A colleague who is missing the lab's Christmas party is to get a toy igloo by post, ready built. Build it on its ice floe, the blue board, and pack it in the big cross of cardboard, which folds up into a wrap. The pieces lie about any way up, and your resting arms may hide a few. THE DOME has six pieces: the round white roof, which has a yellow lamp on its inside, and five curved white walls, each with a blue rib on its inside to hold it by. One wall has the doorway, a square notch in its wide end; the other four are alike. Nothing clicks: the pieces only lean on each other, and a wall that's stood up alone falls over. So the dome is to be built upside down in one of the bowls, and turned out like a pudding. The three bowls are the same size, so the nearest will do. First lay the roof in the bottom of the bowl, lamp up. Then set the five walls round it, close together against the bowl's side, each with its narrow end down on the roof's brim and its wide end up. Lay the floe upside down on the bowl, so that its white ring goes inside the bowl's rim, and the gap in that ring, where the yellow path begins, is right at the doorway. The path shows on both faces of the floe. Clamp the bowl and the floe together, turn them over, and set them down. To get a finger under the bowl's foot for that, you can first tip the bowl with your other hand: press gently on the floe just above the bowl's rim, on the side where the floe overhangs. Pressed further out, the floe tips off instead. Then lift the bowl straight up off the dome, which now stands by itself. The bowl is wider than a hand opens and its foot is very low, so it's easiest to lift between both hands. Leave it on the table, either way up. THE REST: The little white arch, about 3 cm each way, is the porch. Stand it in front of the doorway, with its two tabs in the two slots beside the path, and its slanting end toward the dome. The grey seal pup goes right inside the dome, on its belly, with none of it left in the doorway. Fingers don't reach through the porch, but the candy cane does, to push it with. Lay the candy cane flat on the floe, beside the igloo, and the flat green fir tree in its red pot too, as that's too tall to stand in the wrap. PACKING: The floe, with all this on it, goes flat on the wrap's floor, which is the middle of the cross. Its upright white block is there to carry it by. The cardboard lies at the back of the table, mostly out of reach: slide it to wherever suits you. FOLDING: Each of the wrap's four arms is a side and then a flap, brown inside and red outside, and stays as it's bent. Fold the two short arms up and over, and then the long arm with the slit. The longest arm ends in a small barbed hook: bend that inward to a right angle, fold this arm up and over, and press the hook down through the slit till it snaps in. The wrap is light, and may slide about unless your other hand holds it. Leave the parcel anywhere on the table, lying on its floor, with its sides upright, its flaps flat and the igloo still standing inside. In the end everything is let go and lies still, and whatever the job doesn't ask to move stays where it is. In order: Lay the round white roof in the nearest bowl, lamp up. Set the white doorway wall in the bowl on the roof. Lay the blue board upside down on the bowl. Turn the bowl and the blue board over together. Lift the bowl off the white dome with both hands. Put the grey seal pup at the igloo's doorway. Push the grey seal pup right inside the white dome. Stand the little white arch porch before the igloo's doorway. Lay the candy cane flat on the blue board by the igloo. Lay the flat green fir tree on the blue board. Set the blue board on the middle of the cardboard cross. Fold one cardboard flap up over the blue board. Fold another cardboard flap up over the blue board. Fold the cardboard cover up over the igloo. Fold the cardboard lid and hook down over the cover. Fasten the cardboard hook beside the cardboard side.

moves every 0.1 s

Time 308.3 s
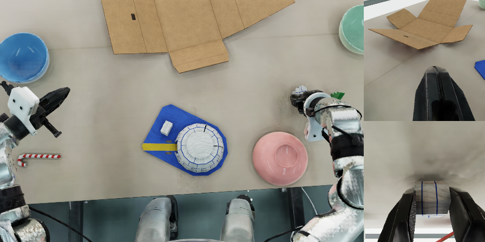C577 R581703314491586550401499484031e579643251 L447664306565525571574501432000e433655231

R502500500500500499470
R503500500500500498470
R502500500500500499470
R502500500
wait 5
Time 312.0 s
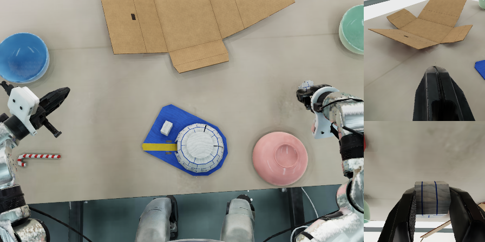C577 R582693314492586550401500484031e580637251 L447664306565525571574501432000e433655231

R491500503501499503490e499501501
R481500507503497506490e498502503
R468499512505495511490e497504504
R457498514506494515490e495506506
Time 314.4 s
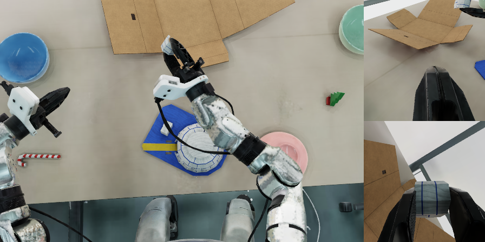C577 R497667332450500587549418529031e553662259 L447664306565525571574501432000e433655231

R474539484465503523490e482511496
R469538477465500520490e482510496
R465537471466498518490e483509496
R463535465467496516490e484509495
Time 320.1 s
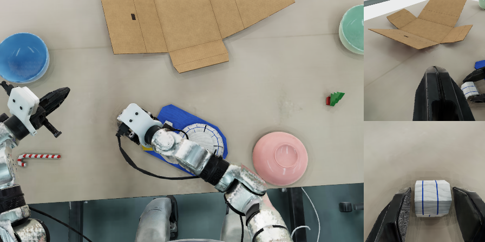C577 R469700300432553551561503579043e539671253 L447664306565525571574501432000e433655231

hold
hold
hold
hold
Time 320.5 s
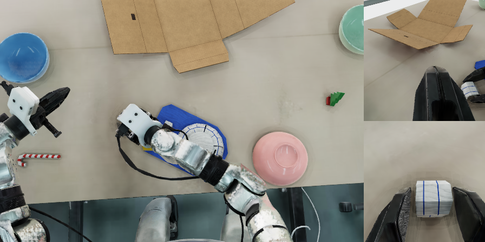C577 R468700300432553551561502579043e539671253 L447664306565525571574501432000e433655230

R504495496 L507517495499498506521
R509490493 L514534491497496512521
R514481490499501501500 L523542484497497512533
R519476489498502501500 L527538481497498510521
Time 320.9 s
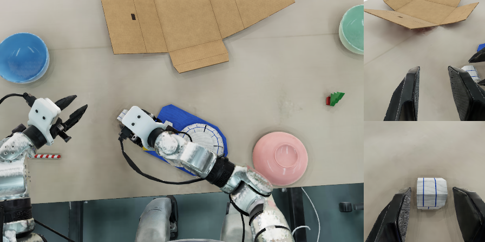C577 R472695298433552552561499579043e542671253 L452677301559537572576505435034e432658224

R532475495497508499500 L529537474496497506520
R545478502496513496500 L531536470495497503511
R560485510497519494500 L527529471495497500505
R569489515499522492500 L522522475495497498500
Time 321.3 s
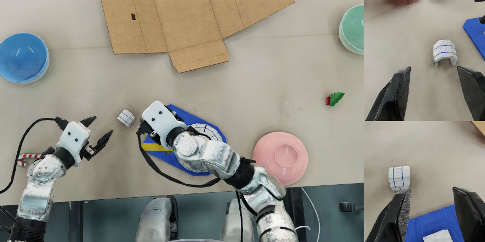C577 R488688301446557562573496568043e549672252 L462690291555545571578503438049e432661215

R574492515502523493496 L513512486497498498500
R575492513504523493500 L506505494
R576493510506522495500 L502501498
R575493508508520496500 L501502498
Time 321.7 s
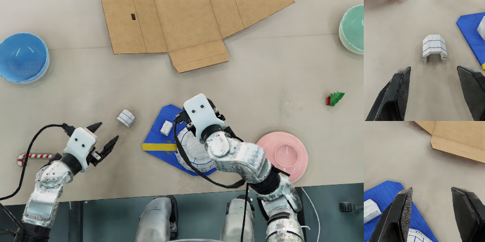C577 R515686306470556577588485545040e559674247 L464692289554545571579502438049e433661213

R576494506510519498500 L501502498
R574492505512519500500 L500503498
R575491504513519502495 L500503498
R575490502514518503495 L500503498
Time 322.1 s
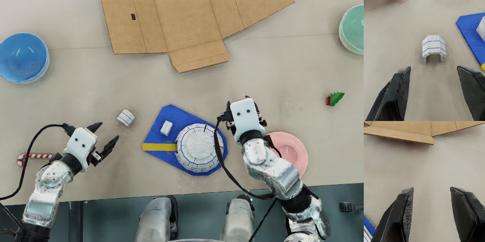C577 R541686307489548587596482522037e572674235 L464692289555545571579502438049e433661213

R577490500514518504500 L500503498
R578489498514518505500 L500503498
R577491496513518506500 L500502499
R577492494511517506500
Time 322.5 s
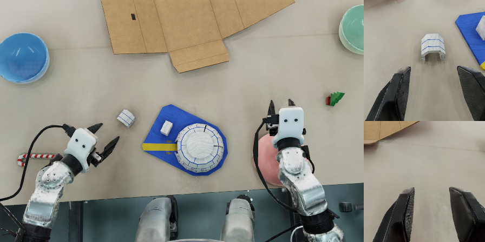C577 R566686307504536593599488500036e578673221 L464692289555545571579501438049e433662213

R570493492509515505500
R565495491508514505500
R556497490506512504500
R551499489504511503500
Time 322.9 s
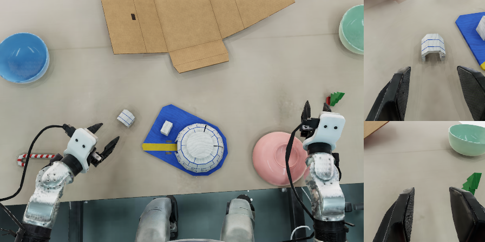C577 R586685305515529595599497485036e579672215 L464692289555545571579501438049e433662213

R545501488502510503500
R541502488502509503500
R528501491501506502500
R516501494500504501500
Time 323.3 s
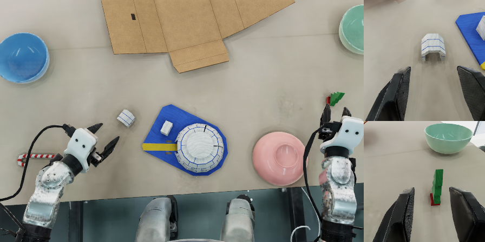C577 R596685303522527594597499478036e579672214 L464692289554545571579501439049e433662213

R509501495
R507500496
R507500496
R507501496
R507501496
R507501496
R507500496
R507500496
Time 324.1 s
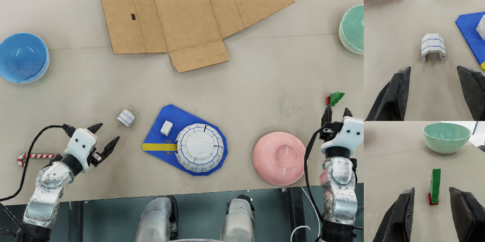C577 R597685303522527594597500477036e579672214 L464692289554545571579501439049e433662213

R505500497
R505500497
R505500497
R505500497
R505500497
R505500497
R503500498
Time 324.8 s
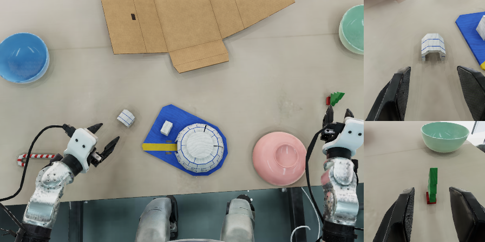C577 R598685302523528593597500476036e579671213 L464692289554545571579501439049e433662213

R502500499
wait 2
L505507506
L510513511
L509514509
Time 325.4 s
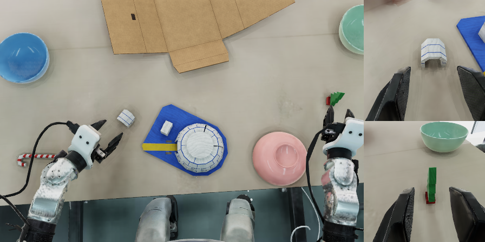C577 R598685302523528593597500476036e579671213 L467694292555544571579501439049e434664215

L507515507
L507512508
L508511508
L505509505
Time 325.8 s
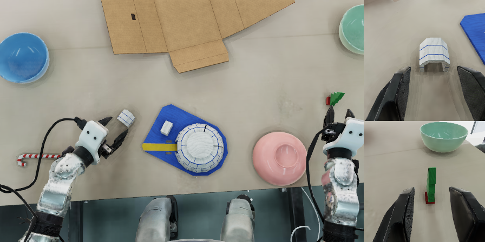C577 R598685302523528593597500476036e579671213 L469698294555544571579500439049e436667218

L504507504
L505505505500500500500
L506505506
L505504505
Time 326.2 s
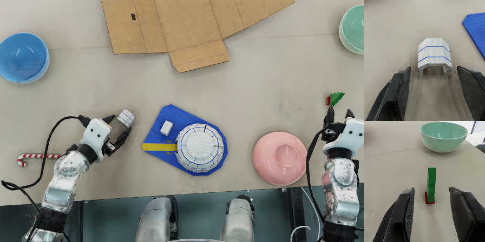C577 R598685302523528593597500476036e579671213 L470699296555544571579500439049e437669220

L504504505
L505504506
L504502505
L503501502
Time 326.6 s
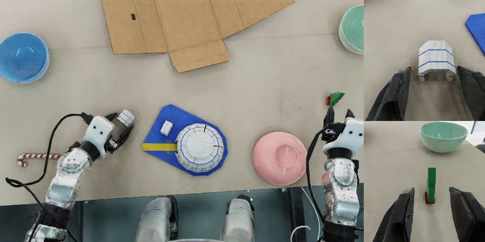C577 R598685302523528593597500476036e579671213 L471700297554544571580500439049e438670221

hold
L502500501500501501460
L502500501500501501460
L502500501500501501466
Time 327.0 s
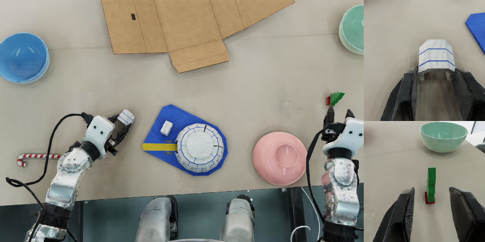C577 R598685302523528593597500476036e579671213 L471701297554545571580500439033e438670221

L502499500501501501467
L502499500501501501467
L502499501501501501467
L502500500
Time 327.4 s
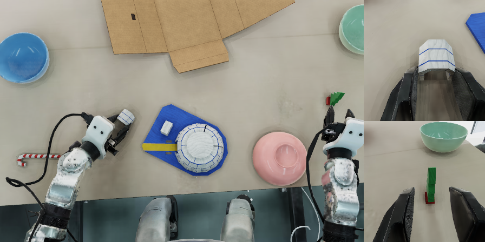C577 R598685302523528593597500476036e579671213 L471701298554545571580500439033e438670222

hold
hold
hold
hold
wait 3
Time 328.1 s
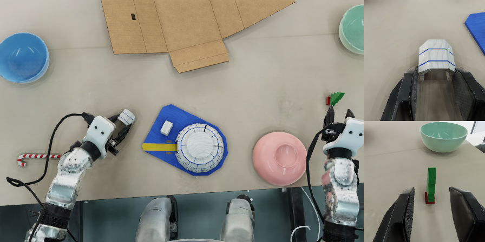C577 R598685302523528593597500476036e579671213 L472701298554545571579501439033e438669222

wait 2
L500490500
L500480500
L502469494500503498490
L504464489501507496490
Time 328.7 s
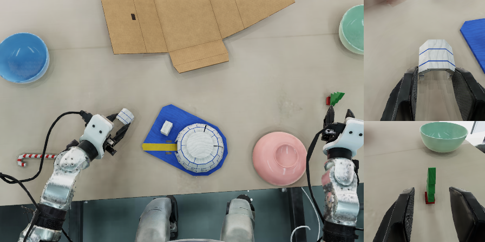C577 R598685302523528593597500476036e579671213 L472695296556545570578501437033e436667221

L510471479502517495490
L516480471502525494490
L521487470503531495490
L522493471504533497490
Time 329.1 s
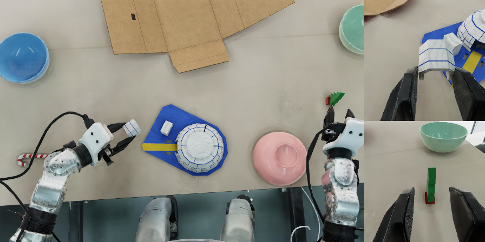C577 R598685302523528593597500476036e579671213 L478688287577540550555499416033e434663221

L524503474502535500490
L525509477501536502490
L522515483500532504490
L517518487499528506490
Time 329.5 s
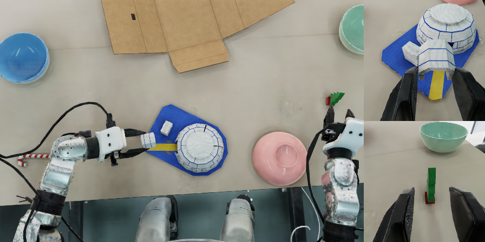C577 R598685302523528593597500476036e579671213 L487690280590541515516502401033e437665229

L512516493498521506490
L509513497498515505490
L504509499498508503490
L501504499499503501490
